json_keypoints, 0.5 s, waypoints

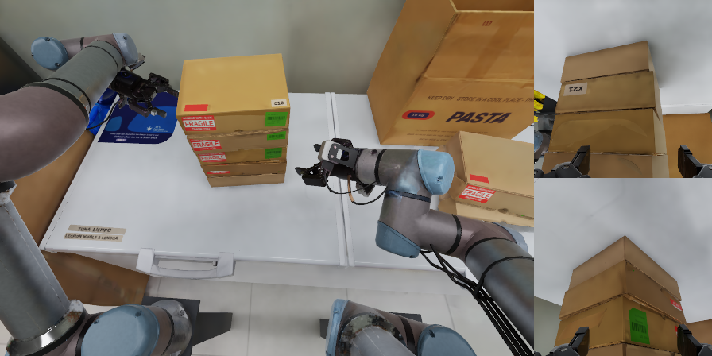R 430 -60 224, 46 66 -59, -82 57 0, 87. L 624 362 220, -19 -90 -40, 98 -20 0, 87. Camera 63 12 769, 49 5 -87, 6 -100 -2
{"right": {"points": [374.7, -139.6, 294.2, 474.1, -90.5, 223.7, 386.5, -29.3, 223.8]}, "left": {"points": [646.6, 469.1, 268.5, 676.9, 350.8, 219.9, 571.7, 372.4, 220.4]}}

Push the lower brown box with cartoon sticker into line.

{"right": {"points": [375.2, -141.8, 297.9, 474.7, -92.6, 227.4, 386.4, -31.2, 227.7]}, "left": {"points": [644.3, 472.1, 272.9, 676.0, 354.1, 224.2, 570.3, 374.6, 224.7]}}
